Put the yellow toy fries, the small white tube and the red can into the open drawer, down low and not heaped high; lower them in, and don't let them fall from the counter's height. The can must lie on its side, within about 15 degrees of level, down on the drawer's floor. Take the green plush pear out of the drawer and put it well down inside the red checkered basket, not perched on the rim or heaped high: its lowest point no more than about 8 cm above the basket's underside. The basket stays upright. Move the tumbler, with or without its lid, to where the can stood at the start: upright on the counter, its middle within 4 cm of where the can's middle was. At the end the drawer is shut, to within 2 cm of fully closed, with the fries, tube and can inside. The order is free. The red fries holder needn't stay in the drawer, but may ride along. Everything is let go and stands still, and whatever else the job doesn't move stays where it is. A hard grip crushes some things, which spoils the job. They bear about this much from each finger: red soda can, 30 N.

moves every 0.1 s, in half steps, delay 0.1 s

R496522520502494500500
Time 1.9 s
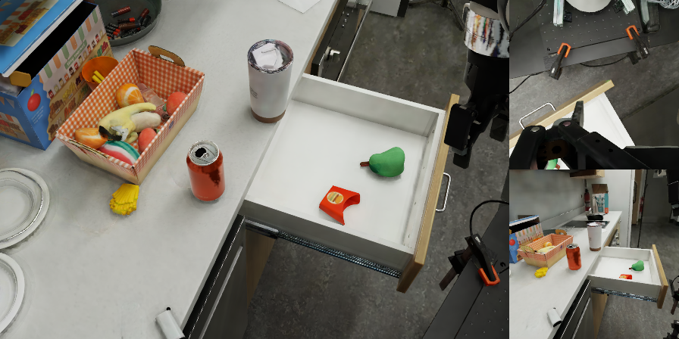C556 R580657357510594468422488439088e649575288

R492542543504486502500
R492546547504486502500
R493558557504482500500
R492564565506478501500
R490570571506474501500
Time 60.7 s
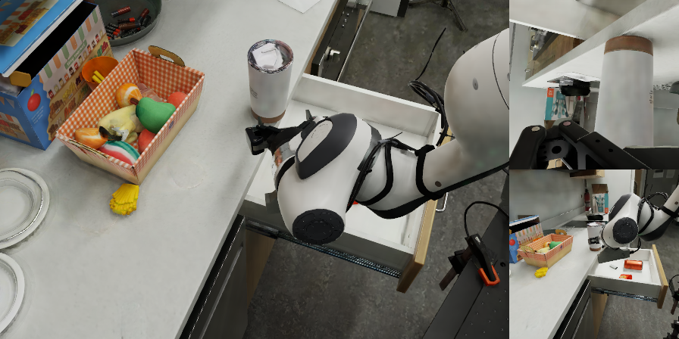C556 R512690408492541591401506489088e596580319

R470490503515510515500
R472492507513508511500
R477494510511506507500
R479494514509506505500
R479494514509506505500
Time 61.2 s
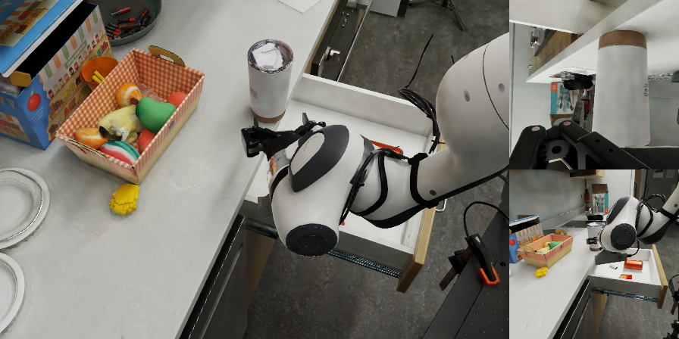C556 R510690406492537593400502491088e594581319

R479494514509506505500
R479496514508506503500
R481500512506504503500
R487502507
R492502505
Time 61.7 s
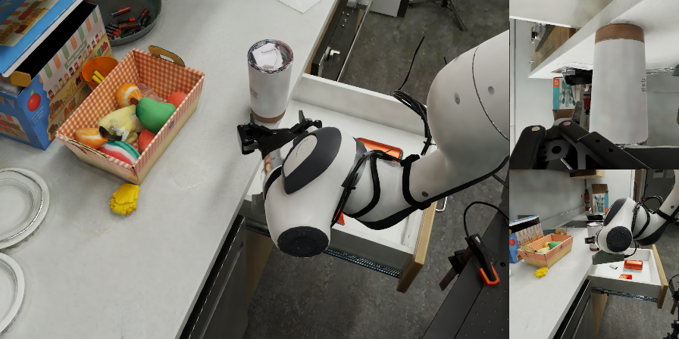C556 R508689408494534594400500493088e592582319

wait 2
R504496500
R504498500
R506498499
R496510524
R486520549498498500500
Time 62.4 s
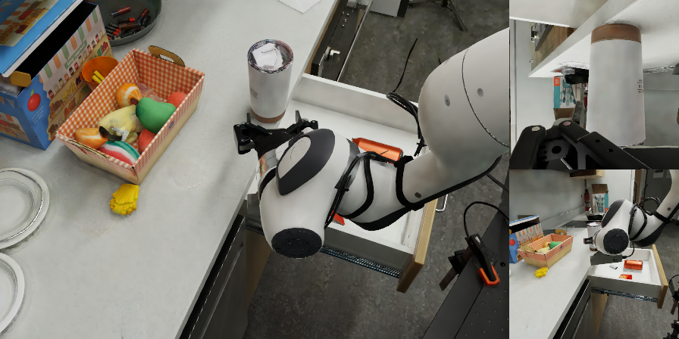C556 R507689409494533594400500494088e590583321

R484530570
R481538580
R483544582
R483544580496496500500
R482540572496496500500
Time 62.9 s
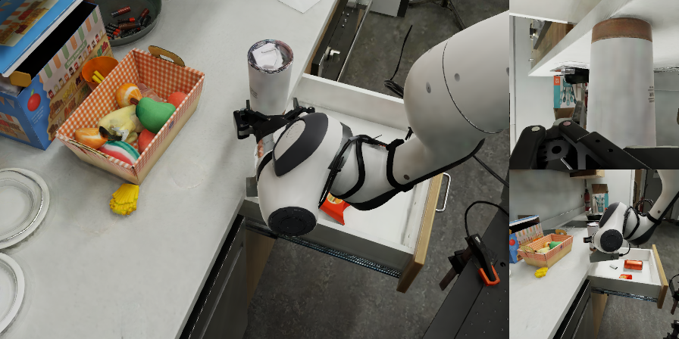C556 R507693421494532595400500494088e587587326

R484536564496496500500
R484528544494496501500
R485524537494496503500
R485520533496496502500
R489518529496496500500
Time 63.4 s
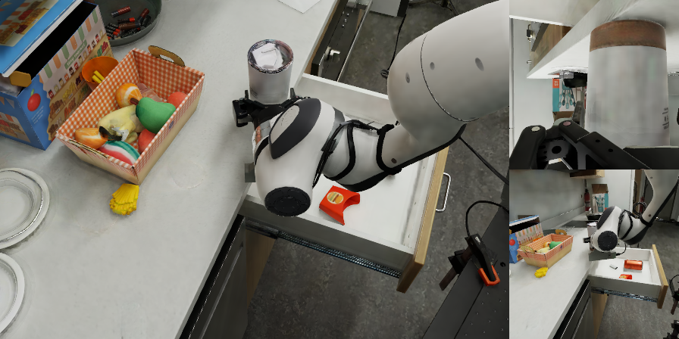C556 R506696430495532594400500494088e583591330

R491518529496496500500
R490520525496496500500
R490518525496496500500
R490516521496496500500
R496514518496496500500
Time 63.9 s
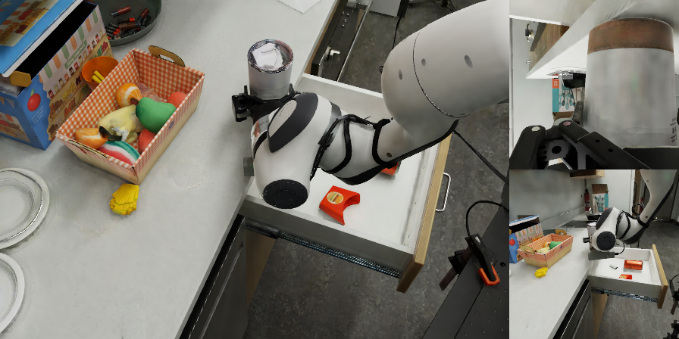C556 R506698434495532595400500495088e582592332

R501512516
R503510514
R501510510
R499510506
R496510504
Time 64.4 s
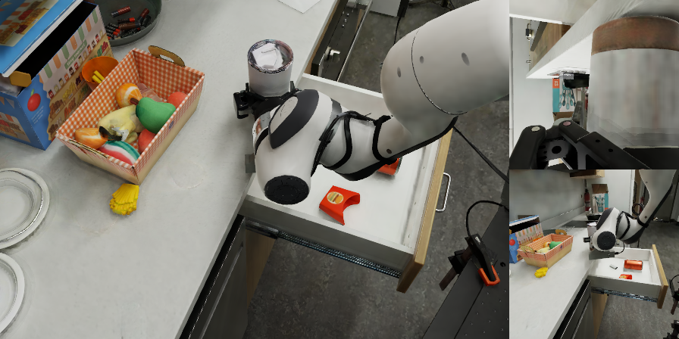C556 R507698436495532595400500495088e582593333

R496510502
R496506504
R496504502
R496502502
hold
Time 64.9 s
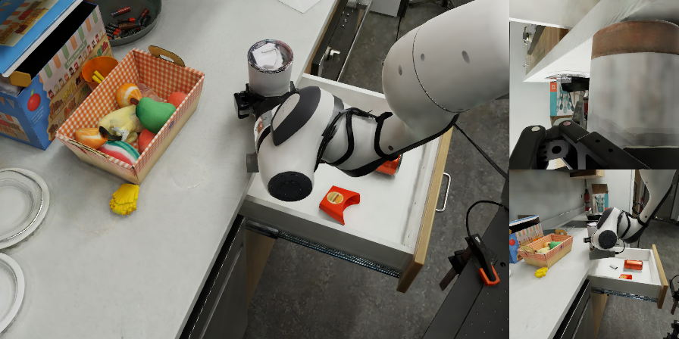C556 R506699437493534594400500493088e582593334

hold
R500500498500502500471
R500500498500502500471
R500500498500502500475
R500500498500502500479
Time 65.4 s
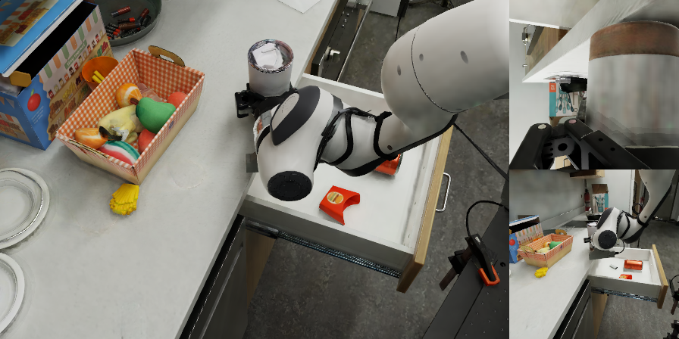C556 R506699437493534594400500493082e582593334

R500500498500502500479
R500500498500502500479
R507486493
R513472491498502498490
R510450495
R504428502500502498490
R504432502
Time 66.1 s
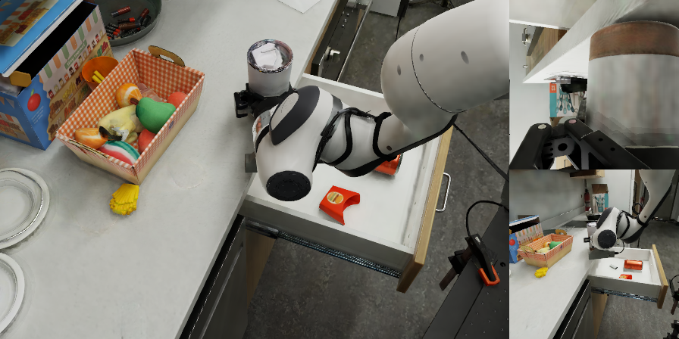C556 R505698436493534594400499493082e582593333

R504442500
R508460497
R510472497
R512476497
R512476497
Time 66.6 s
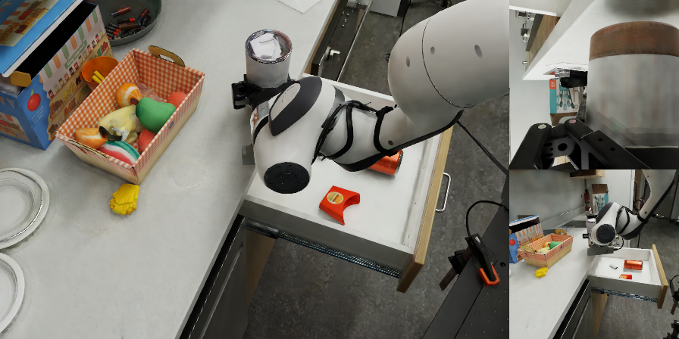C556 R505693437493534594400499493082e584591332

R510478497
R510484495
R512492495
R512500495
R508504497
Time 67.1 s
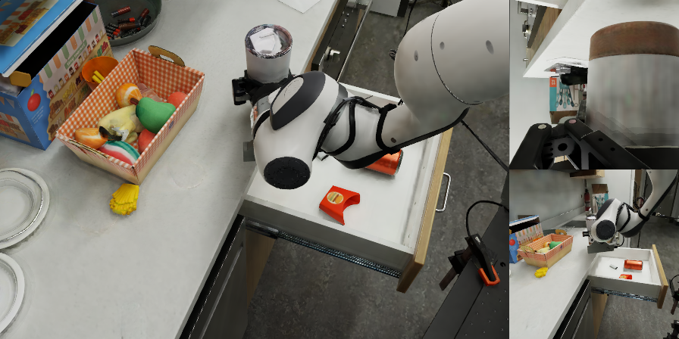C556 R505690436494534594400500493082e585590331

R504504500
hold
hold
R496500502
R496500502
R496500502
R496500502
R496500502
R496500502
R496500500
R496500500
R496500500
R496500500
R496500502
R496500502
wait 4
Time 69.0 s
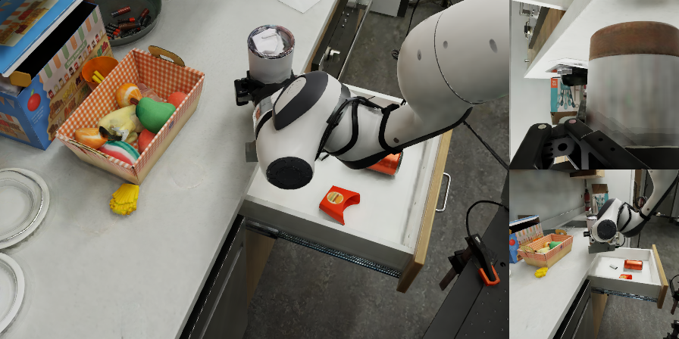C556 R506690436494534594400500494082e586589331

R490494473502498500490
R481488445502496500490
R483486445
R478482432502494498490
R479478424504494498490
R476478414504494498490
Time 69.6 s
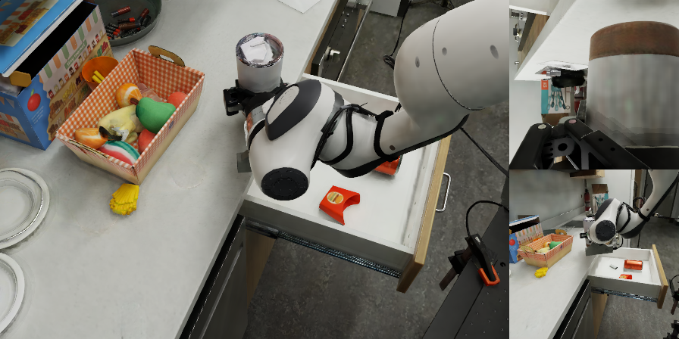C556 R499690428488535593401499488082e585589329

R472482408504494498490
R470488408504494498490
R470492410506494497490
R488494437506498495490
R486498439506498495490
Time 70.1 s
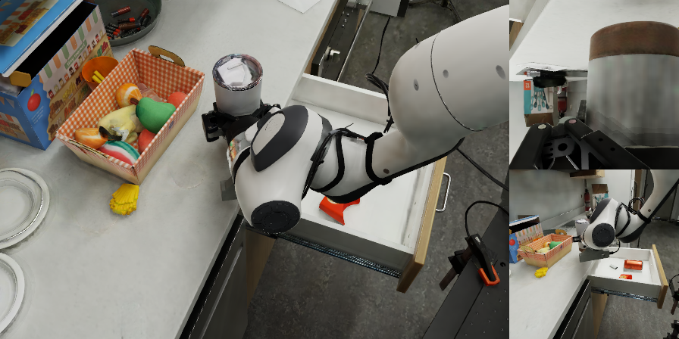C556 R488689412481535592402498480082e585588325

R482504437504498498490
R471508428504496498490
R481508442
R477512440506498497490
R472514438506496497490
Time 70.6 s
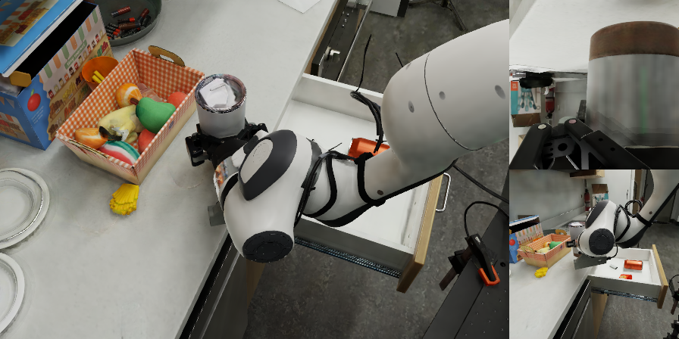C556 R481690401476535591403498475082e583588322

R466516435506496497490
R473512448
R474512456506498499490
R477512464
R477514468506498499490
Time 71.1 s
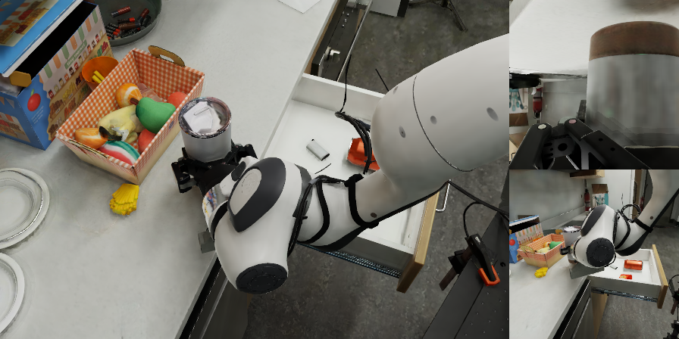C556 R475692390472535589405499470082e580589320

R484510477
R491516489506502501490
R496518498506502501490
R498520502506502501490
R500520502506502501490
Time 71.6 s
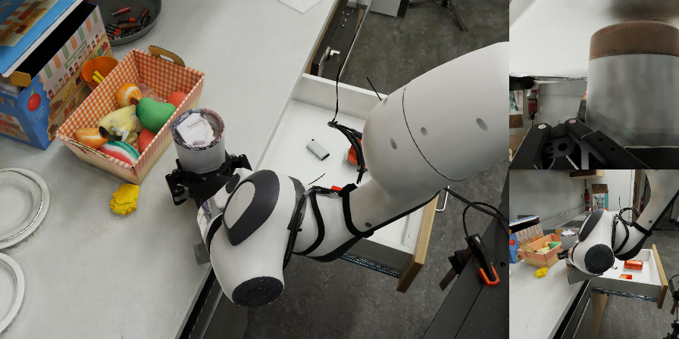C556 R473695387471536589405499469082e579590320

R502518502506502501490
R504514502506502501490
R506514499506502501490
R506508499506502501490
R504504502506502501490
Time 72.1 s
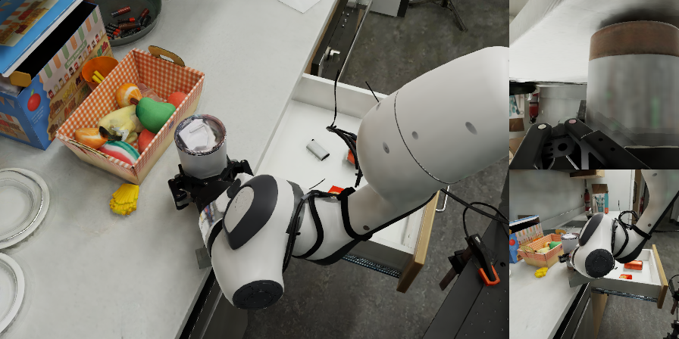C556 R474699387471537588405500469082e577592320

R504500502508500501490
R504498502508500501490
R504498502508500501490
R504498502508500501490
R502500500506500501490
hold
